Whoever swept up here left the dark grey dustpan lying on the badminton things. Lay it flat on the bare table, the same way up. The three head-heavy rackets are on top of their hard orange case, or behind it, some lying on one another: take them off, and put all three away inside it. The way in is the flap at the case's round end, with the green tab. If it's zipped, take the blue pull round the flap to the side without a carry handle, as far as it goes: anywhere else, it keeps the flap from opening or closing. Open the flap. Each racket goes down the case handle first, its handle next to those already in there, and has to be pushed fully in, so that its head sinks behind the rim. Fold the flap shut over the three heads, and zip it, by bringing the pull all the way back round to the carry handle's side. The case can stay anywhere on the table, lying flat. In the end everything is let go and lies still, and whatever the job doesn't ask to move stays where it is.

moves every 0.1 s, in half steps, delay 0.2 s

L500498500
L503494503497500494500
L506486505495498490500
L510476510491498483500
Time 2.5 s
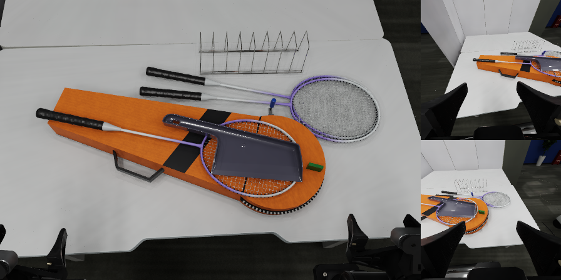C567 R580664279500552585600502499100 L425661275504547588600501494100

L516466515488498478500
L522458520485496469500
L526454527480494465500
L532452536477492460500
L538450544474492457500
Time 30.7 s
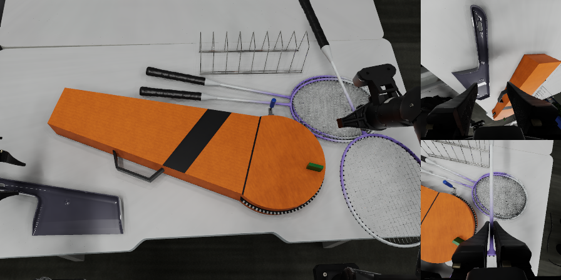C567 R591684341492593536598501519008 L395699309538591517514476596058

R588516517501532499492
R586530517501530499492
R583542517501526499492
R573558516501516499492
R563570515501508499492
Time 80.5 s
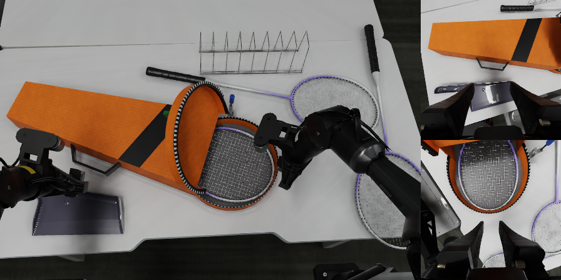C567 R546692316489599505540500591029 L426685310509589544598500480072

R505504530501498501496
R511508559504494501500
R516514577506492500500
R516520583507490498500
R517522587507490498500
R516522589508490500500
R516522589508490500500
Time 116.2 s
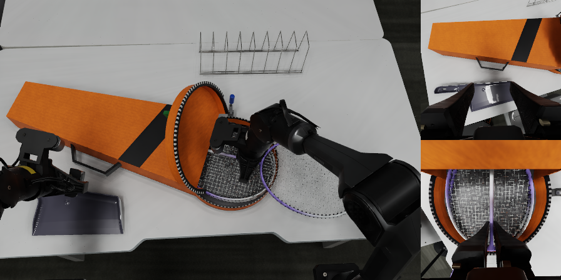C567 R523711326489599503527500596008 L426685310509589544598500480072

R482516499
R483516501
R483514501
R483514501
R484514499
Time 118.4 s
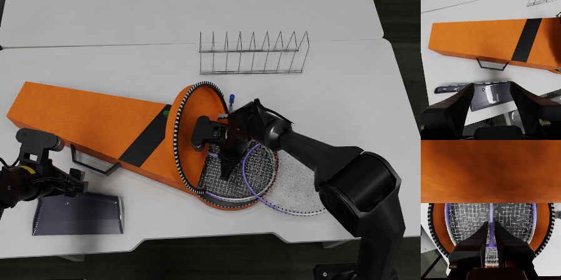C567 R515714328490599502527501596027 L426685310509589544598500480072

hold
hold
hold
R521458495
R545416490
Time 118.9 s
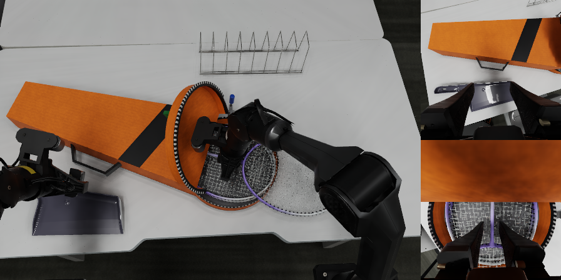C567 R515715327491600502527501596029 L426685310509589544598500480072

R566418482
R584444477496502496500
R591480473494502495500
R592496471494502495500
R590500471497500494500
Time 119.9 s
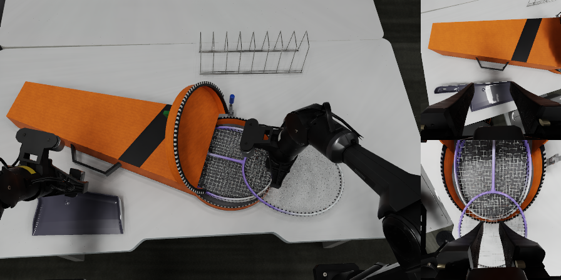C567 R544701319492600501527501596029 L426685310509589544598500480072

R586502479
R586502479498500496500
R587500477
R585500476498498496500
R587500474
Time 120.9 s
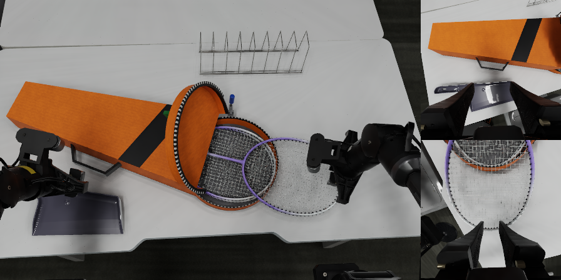C567 R579700310496600502527499596029 L426685310509589544598500480072

R561536475494498497500
R538552483
R521564495
R489556506
R464544513
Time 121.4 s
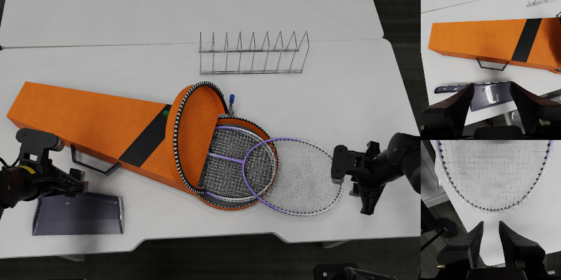C567 R589707306497600500526501596029 L426685310509589544598500480072

R438526519
R424516523
R423510521
R422506525
R418502533
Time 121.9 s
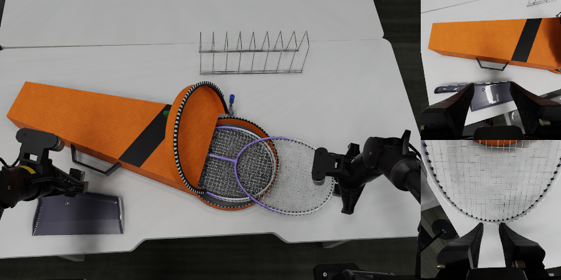C567 R578712308498600499525502597029 L426685310509589544598500480072

R422500534
R421500533
R419502531
R420502530
R426502527
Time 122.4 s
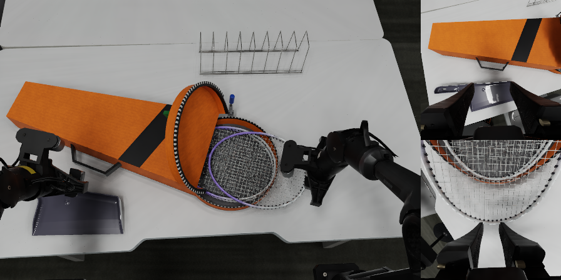C567 R562712313498600499525501597029 L426685310509589544598500480072

R432502524
R438502519
R443502518
R447500516
R447500516
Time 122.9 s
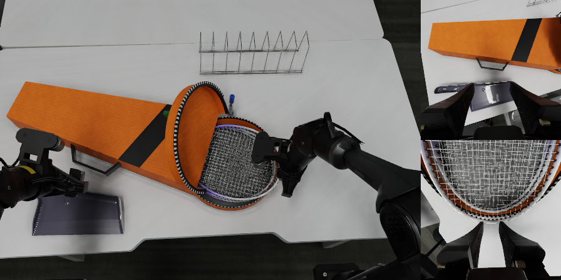C567 R548712318498600501526500597029 L426685310509589544598500480072

R459508511
R472516509
R500470500500510503500
R521418498503520511500
R534378493506526517500
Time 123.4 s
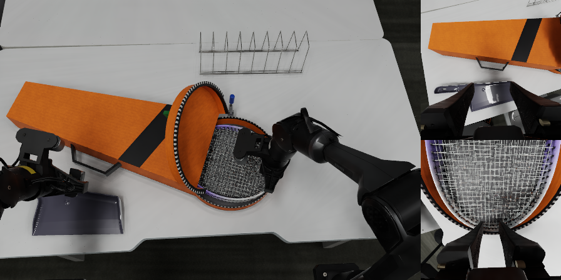C567 R540713320498600500526501596029 L426685310509589544598500480072

R539362490505530518500
R525406491501520514500
R511452494499512507500
R503486497497506503500
R499496501
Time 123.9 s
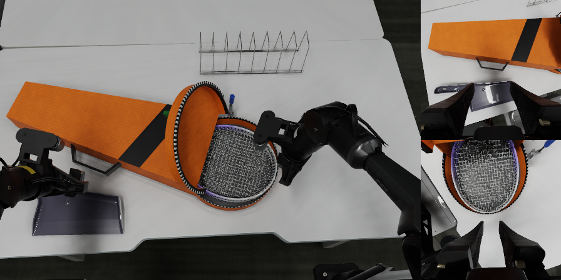C567 R546692318490599505539499592029 L426685310509589544598500480072

R497496503
R497496503
R499496504
R500496503
hold
hold
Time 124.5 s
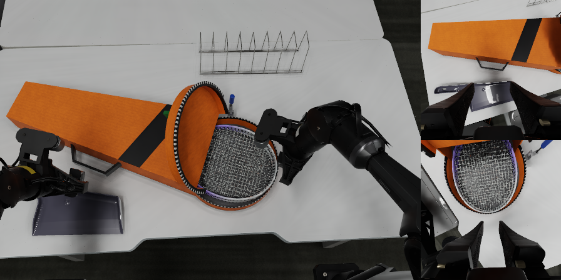C567 R546692319489599505540500592029 L426685310509589544598500480072

hold
hold
R476482502504506507490
R455460504508512512490
R441446505510518515495
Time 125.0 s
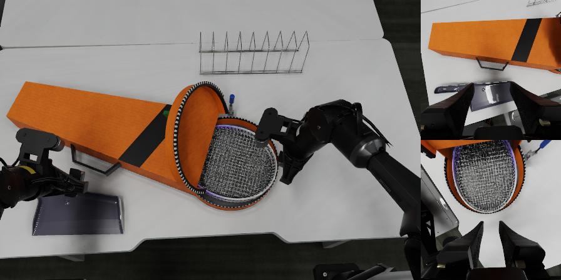C567 R546691319488599505541500591025 L426685310509589544598500480072

R431438504512518517494
R429436503513518518494
R432438502512518517500
R432436502513518518494
R432436505513518518495
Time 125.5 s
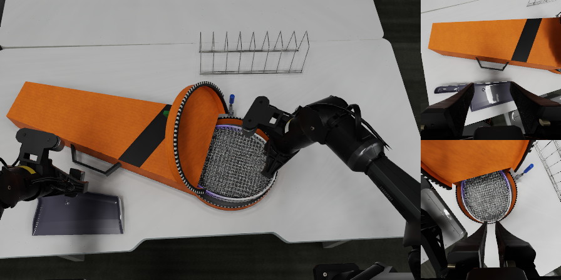C567 R533680320479597515553499585014 L426685310509589544598500480072

R434438507515518516500
R432438511515518516500
R431438512516520518500
R431438515518520516500
R426446518518518516490
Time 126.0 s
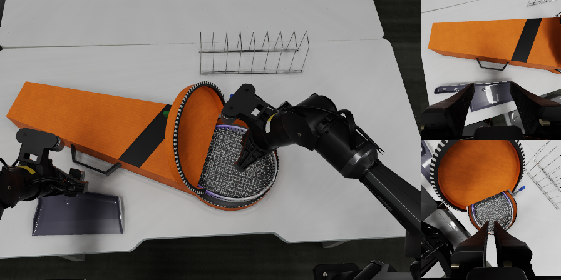C567 R519668320471593524564500577009 L426685310509589544598500480072

R422454523518516516490
R416466526515510514500
R412472527515506511500
R412476527513502509500
R410482529513500507500
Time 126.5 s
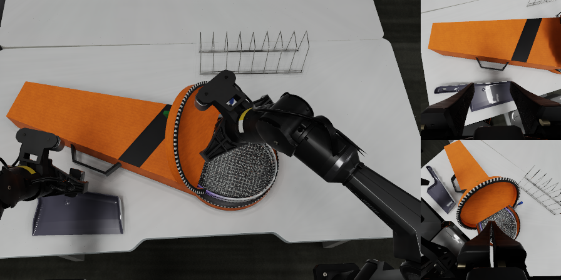C567 R504660323466587535572501569000 L426685310509589544598500480072

R409488530512498508500
R409490530513498507500
R408492529513498507500
R406490530513498507500
R409490527512498508500
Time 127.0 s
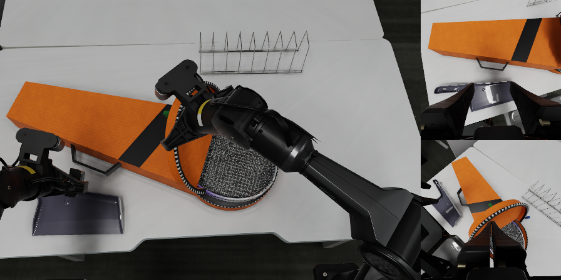C567 R487658328463584539572500569000 L426685310509589544598500480072

R413502526510498507500
R419514523510500504500
R444542516503500497500
R465564508494498489500
R497572500490498485500
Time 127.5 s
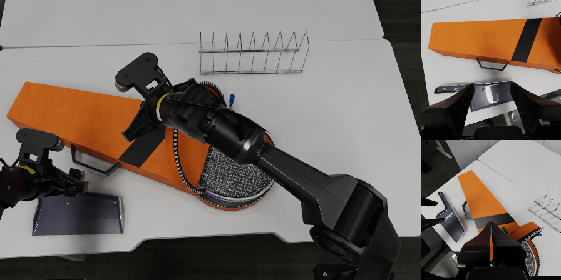C567 R470661333459581542572500569000 L426685310509589544598500480072

R520572494488498483500
R548546484488498486500
R570526480488498486500
R580502479491498489500
R588496476493498490500 L525504515494504503500
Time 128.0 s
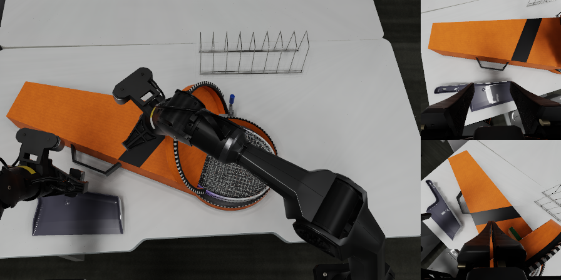C567 R474672331467588535572500569000 L426685310509589544598500480072

R594502475494498489500 L549510529489510503500
R597508475494498489500 L565514542485512505500
R586512479495498490500 L570516546483512506500
R574512482495498490500 L574518544482512508500
R563508485498498493500 L571518541482512508500
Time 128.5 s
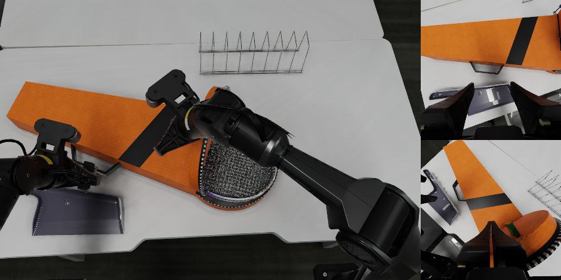C567 R491669326470590531572500569000 L435686315510592538597500474072

R570514483496496493500 L571518541482512508500
R580520479494496492500 L571520541482512508500
R583526479493498490500 L571520538482512508500
R572528482493498490500 L571520538482512508500
R563528485494498492500 L571520538481512509500
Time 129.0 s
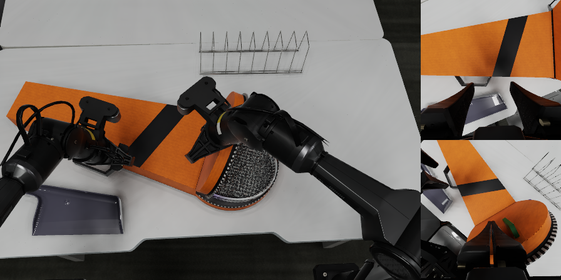C567 R506671322474593526572500569000 L450690325509596527594500466072

R556528484494496492500 L571520538481512509500
R560540482491496489500 L555528526481510509500
R564550481488496486500 L539534517478508509500
R569556479487496485500 L527538509478506509500
R563564479488496486500 L516542504479504511500
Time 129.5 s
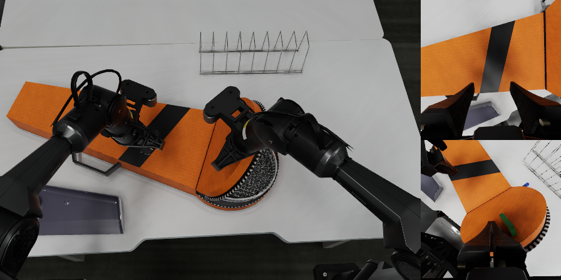C567 R518677319480596521572500569000 L463695333506599515591500459072

R557572480488496486500 L508546497479504511500
R550574484490498488500 L503546494479502511500
R541580489491498489500 L497544489479502511500
R532584492493496490500 L494540486482502511500
R525584493493496490500 L494536483485502510500
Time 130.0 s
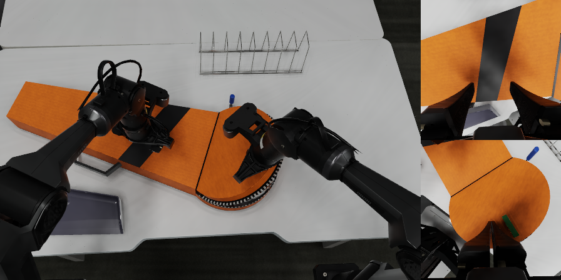C567 R530690315489599511572500569000 L465704334501600502591500458072

R517564497494496492500 L495526487488502508500
R510548498497496494500 L492528485488502508500
R506536500 L489536479486504509500
R506532500500496497500 L485542475486504509500
R504524501 L486542476486504509500
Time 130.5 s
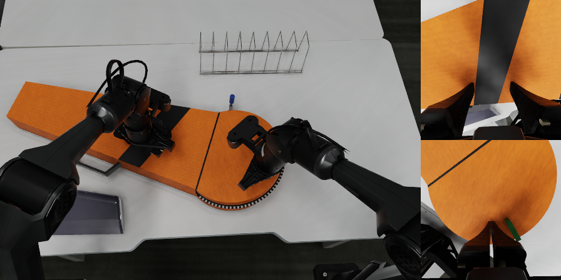C567 R533701314493600507572501569000 L464707332498600496591500458072

R504522501 L485548472485504510500
R503520500500496497500 L482552470482504511500
R503520500 L480556465481504512500
R504520498 L479560464479504513500
R504520498 L476566461479504513500
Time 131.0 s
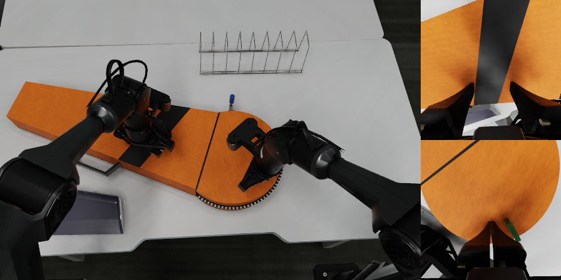C567 R533703314494600506572501569000 L464707332498600496591500458072

R504520498500496497500 L476570458478504515500
R504520498 L476570458476504514500
R503516500 L476568461476504514500
R503512500 L476568461478504515500
R503512500 L476568461478504515500
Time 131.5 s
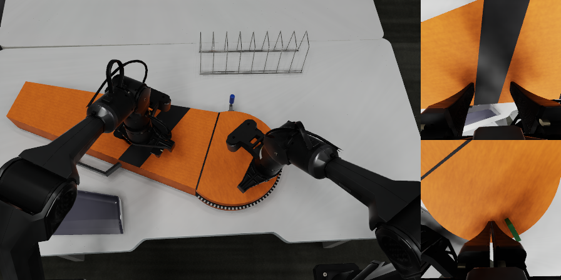C567 R533705314494600505572501569000 L464707332498600496591500458072

R504510501 L475568460478504515500
R504510501 L476568461478504515500
R503508500 L476568461478504515500
R503506500 L476568461478504515500
R503504500 L475568460478504515500
